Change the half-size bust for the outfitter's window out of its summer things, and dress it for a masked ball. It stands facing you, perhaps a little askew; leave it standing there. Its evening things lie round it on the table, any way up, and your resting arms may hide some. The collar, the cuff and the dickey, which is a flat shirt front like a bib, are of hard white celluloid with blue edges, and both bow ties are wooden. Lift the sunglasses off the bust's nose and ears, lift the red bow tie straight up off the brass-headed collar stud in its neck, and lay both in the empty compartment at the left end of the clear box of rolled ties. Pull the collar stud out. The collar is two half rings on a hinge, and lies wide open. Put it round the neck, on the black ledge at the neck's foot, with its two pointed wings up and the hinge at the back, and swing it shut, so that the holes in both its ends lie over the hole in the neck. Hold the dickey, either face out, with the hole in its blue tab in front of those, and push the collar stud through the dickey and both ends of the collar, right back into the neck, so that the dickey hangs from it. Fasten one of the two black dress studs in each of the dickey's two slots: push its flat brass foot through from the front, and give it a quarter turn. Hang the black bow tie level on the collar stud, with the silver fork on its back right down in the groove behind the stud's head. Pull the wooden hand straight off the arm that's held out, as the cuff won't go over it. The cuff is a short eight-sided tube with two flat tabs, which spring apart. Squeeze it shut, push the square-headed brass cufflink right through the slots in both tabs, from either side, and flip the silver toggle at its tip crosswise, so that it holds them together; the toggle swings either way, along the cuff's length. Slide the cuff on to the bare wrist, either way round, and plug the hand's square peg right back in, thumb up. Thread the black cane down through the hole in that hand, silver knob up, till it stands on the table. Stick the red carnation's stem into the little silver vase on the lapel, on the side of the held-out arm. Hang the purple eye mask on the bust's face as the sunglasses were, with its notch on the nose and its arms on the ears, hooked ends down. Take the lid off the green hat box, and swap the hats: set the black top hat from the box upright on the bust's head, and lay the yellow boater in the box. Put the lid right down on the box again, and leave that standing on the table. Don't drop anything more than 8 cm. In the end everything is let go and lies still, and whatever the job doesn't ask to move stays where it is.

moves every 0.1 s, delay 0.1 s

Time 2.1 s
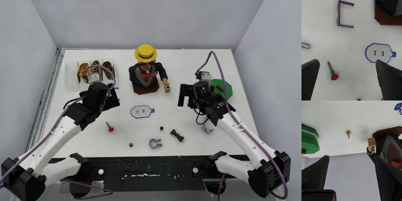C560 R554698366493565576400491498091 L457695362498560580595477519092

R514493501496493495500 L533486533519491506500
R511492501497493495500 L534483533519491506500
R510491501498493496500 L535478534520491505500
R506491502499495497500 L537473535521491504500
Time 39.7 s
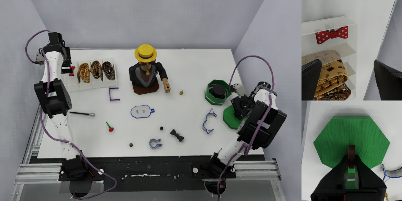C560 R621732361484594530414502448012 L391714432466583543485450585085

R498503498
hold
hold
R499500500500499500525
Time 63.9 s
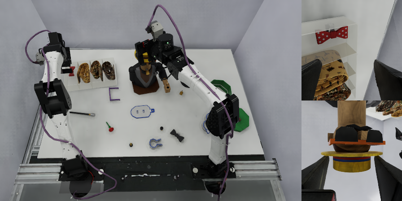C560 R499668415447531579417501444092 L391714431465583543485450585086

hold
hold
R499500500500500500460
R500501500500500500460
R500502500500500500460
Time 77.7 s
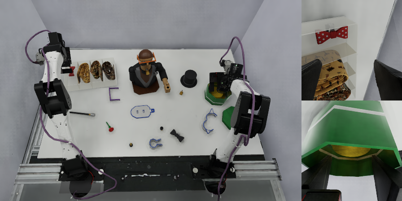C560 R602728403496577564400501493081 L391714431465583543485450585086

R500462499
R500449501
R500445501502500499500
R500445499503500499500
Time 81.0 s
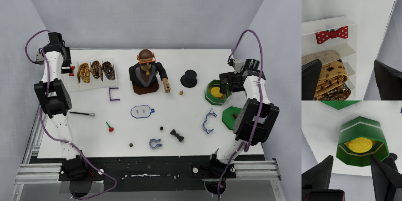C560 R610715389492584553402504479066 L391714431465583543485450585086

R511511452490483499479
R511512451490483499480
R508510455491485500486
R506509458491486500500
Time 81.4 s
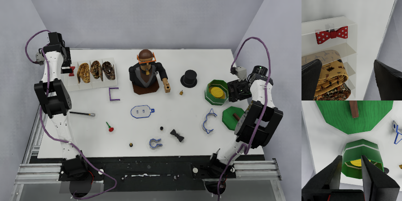C560 R616718377489589545406505467038 L391714431465583543485450585086

R504507463492487500500
R502507465493488501500
R501507468493490501500
R500505471494491502500
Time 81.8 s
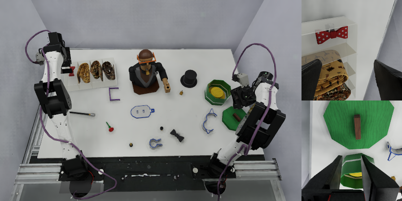C560 R620720368487592537410504457037 L391714431465583543485450585086

R497503478496493502500
R497503480496494502500
R497503481496496502500
R497503481496496502500
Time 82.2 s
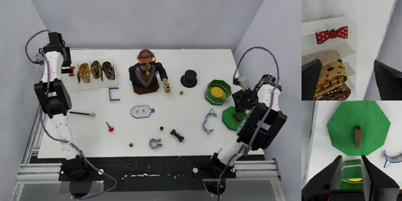C560 R622721365486593534412504452037 L391714431465583543485450585086

R498504480496497502500
R498504480496497502500
R497503481496497502500
R496502484497498502500
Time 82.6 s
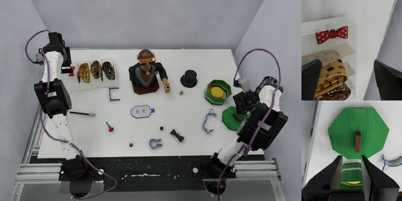C560 R623722362485593532413504450037 L391714431465583543485450585086

R495501486497498502500
R494501487497499502500
R494501488497499502500
R494501488497500502500
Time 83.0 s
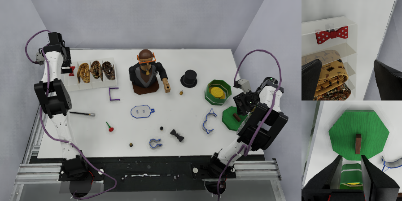C560 R624722362485593532414504449037 L391714431465583543485450585086

R494501488497500502500
R495500490498500502500
R497500493
R498500497
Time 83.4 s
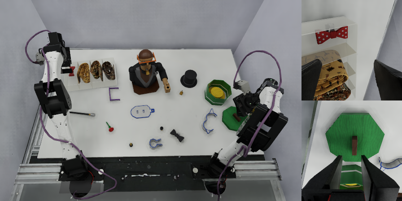C560 R623722359484594531414502448037 L391714431465583543485450585086

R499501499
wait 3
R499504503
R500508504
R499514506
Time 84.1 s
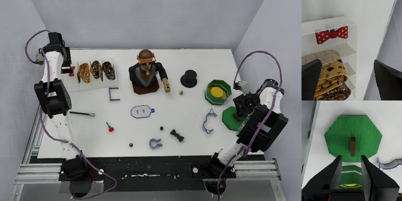C560 R622722358483594530414501448037 L391714431465583543485450585086

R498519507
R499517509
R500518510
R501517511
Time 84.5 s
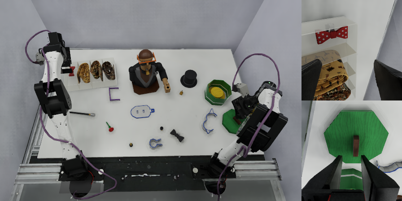C560 R622726357483594529414500448037 L391714431465583543485450585086

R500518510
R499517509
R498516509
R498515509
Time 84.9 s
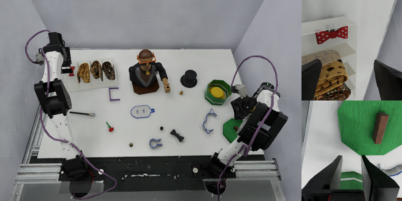C560 R622729358483594529415501448037 L391714431465583543485450585086

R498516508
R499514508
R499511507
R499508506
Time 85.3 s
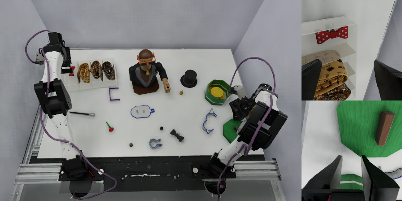C560 R621731358483594529415501448037 L391714431465583543485450585086

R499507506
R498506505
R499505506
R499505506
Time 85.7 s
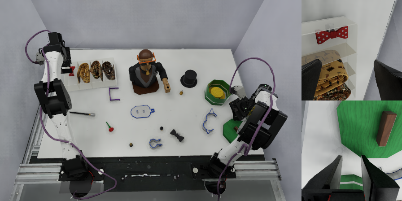C560 R621732359483594530415501448037 L391714431465583543485450585086

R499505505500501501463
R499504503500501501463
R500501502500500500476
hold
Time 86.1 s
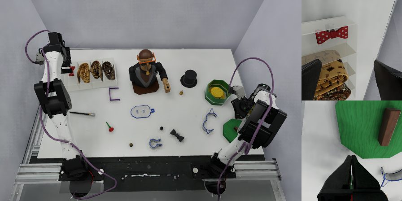C560 R621734360483594529414500448000 L391714431465583543485450585086

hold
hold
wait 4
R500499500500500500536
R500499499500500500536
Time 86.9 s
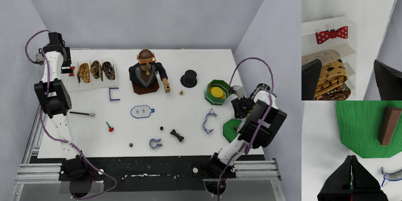C560 R621734360483594530414501448003 L391714431465583543485450585086

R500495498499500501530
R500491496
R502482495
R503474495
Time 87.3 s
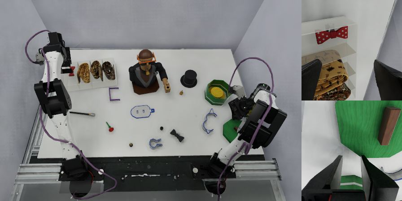C560 R621733360482594529414500448036 L391714431465583543485450585086

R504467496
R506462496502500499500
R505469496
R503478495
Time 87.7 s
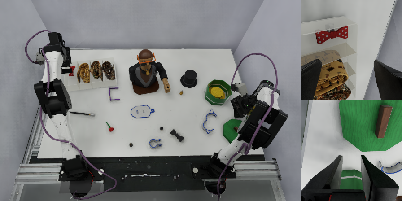C560 R622727360482594529414500449036 L391714431465583543485450585086

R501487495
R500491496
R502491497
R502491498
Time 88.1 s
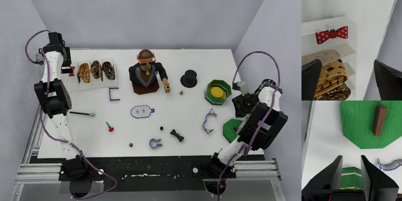C560 R622725359482594528414499449036 L391714431465583543485450585086

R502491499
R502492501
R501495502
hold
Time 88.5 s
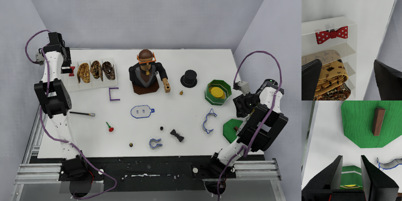C560 R622723358483594529414500449036 L391714431465583543485450585086

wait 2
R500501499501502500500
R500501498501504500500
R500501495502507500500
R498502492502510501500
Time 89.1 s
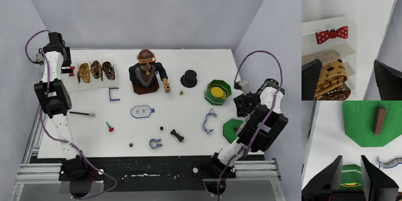C560 R622721359483594531414502449036 L391714431465583543485450585086

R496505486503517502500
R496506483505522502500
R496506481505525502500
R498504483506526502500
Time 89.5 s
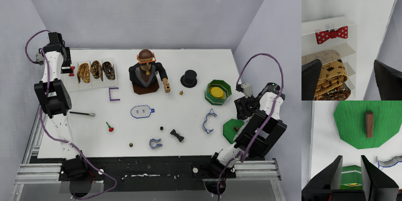C560 R621721354487593535408502461036 L391714431465583543485450585086

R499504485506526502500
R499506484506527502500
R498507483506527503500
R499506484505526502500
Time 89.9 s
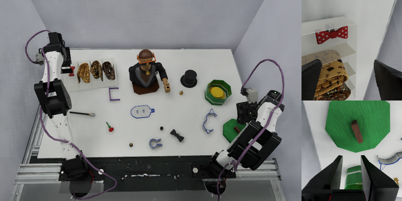C560 R620721347495590543401503483036 L391714431465583543485450585086

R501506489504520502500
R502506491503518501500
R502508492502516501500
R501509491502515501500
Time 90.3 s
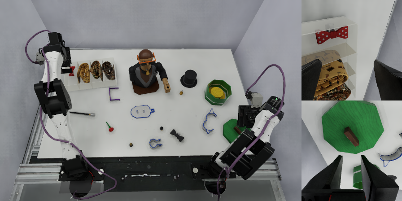C560 R619720343502588548400502501036 L391714431465583543485450585086

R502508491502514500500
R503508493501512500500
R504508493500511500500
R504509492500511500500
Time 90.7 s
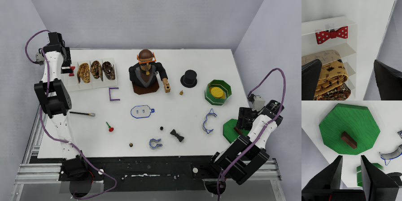C560 R618720341506586550401500511036 L391714431465583543485450585086

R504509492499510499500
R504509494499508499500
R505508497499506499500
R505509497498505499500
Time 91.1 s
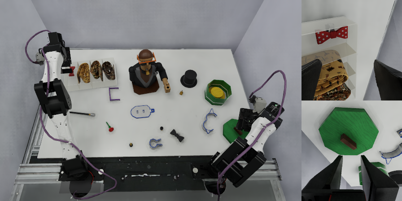C560 R618720340508586551401499516036 L391714431465583543485450585086

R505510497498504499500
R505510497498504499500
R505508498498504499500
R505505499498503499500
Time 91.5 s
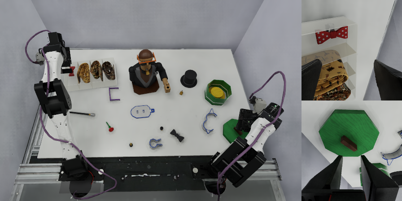C560 R618721339509586550402499518036 L391714431465583543485450585086

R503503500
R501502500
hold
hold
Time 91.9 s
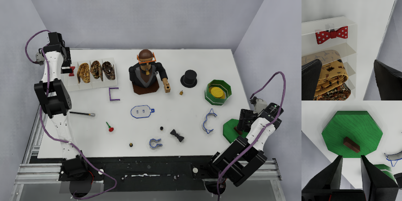C560 R620722339511587549402501521036 L391714431465583543485450585086

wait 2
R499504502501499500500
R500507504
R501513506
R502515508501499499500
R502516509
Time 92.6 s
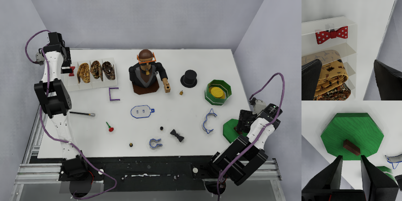C560 R620725339511587548402500521036 L391714431465583543485450585086

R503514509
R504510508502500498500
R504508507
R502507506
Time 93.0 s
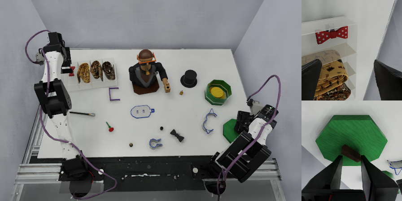C560 R620730341510587548402500521036 L391714431465583543485450585086

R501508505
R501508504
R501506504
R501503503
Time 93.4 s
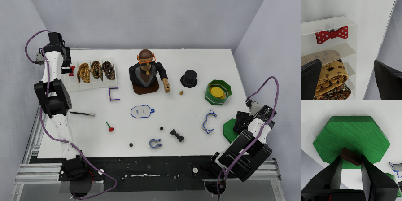C560 R620732341511587549402501521036 L391714431465583543485450585086

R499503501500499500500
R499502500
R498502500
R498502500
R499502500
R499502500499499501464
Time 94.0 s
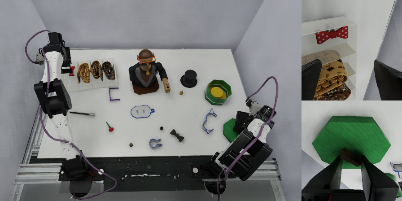C560 R620732342512586549402501521036 L391714431465583543485450585086

R499502500500499501464
R497502499499500501475
R498500499500500501489
R498500499500500501489
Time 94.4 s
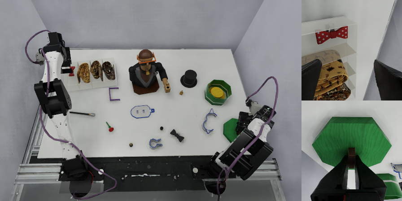C560 R621733342511586549402501521012 L391714431465583543485450585086

R498500499500500501489
R498500499
R498500499
R498500499
R498500499
R498500499
R498500499
R498500499
R498500499
R498500499
R498500499
R498500499
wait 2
R498496499
R497493498499499501490
R497485499
R500479500
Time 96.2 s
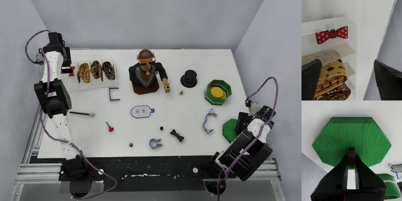C560 R619733341510587549402500521012 L391714431465583543485450585086

R504470504
R510462509503500496490
R512466512504500494490
R512475511505500494490
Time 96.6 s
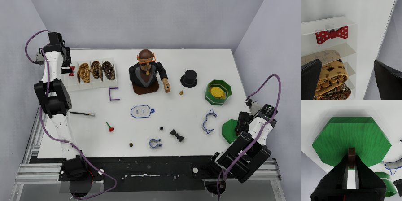C560 R617728339507589546402497521012 L391714431465583543485450585086

R510484509504500495490
R510487509503500496490
R511487510504500495490
R512486511504500495490
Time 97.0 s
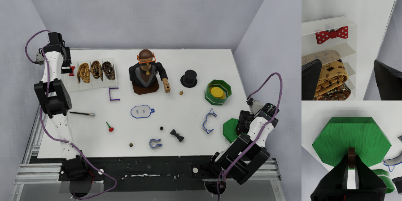C560 R617726339507589546402497521012 L391714431465583543485450585086

R512487511504500495490
R510490509503500496490
R507495505502500497490
R504499503
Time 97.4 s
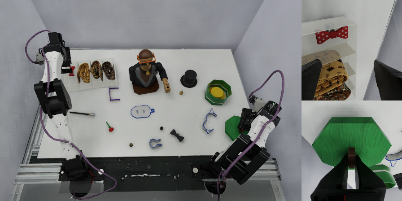C560 R619723341509587548402499521012 L391714431465583543485450585086

R503500502
R502501501
hold
hold
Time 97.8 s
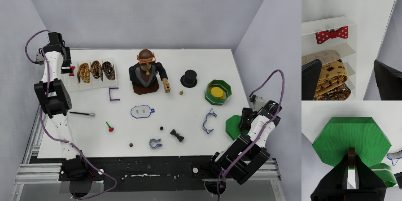C560 R620722342511586549402500520012 L391714431465583543485450585086

R500502499
R500502498
R500502498
R500502498
R500502498
R500502498
R498500502
R496498505
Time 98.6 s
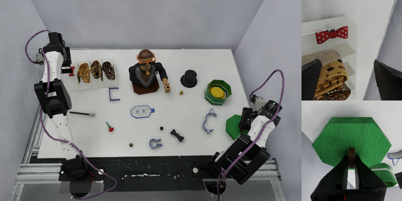C560 R620722342511586549402501520012 L391714431465583543485450585086

R493493513498500501490
R492487519
R492480528498501502490
R490477533498501502490
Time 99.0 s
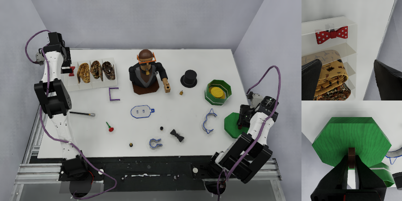C560 R618721347510587549402501517012 L391714431465583543485450585086

R489479531497502503490
R487482532496502503490
R487485531495502503490
R487486532495502502490
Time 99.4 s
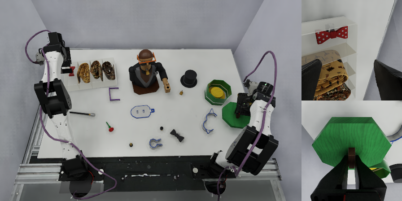C560 R615715359508587548401501514012 L391714431465583543485450585086

R487488533495502502490
R487489534495502502490
R488489535495502502490
R488491536495501502490
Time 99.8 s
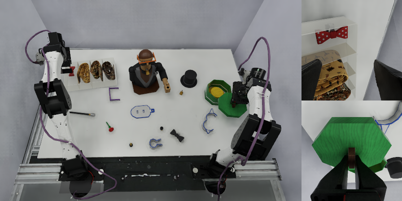C560 R611711372506589546401501511012 L391714431465583543485450585086

R487492535495501501490
R487493533495501501490
R487497533495501501490
R488499531495501501490
